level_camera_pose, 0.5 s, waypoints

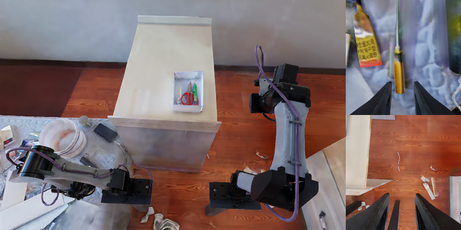R 325 608 425, 3 88 48, 100 -1 -5, 31. L -439 1036 204, -15 97 17, 71 -1 71, 26. Camera 1071, 0 85 53, 100 0 0
R581652356503588548600499495031 L390759301485597517571499571026

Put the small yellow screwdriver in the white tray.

R581652356503587548600499495032 L389766301483597516569500573026
